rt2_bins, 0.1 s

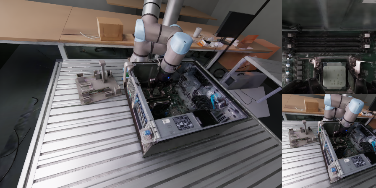R 335 4 47, -12 0 -99, 0 100 0, 53. Camera 722 -295 496, -60 32 -73, 29 94 18

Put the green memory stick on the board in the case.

0 130 128 145 128 128 128 106
